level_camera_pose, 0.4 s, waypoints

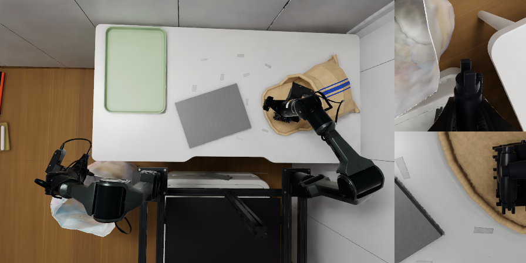R 374 981 123, -8 99 8, 94 10 -33, 99. L -380 1017 -121, -1 100 2, 42 -1 91, 13. Camera 1116, 6 100 4, 100 -6 0
R594745281492599508594510467099 L405754220499600502542499591013

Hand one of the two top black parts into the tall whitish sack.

R607751282504598517597500476100 L396757200491599492529510595000
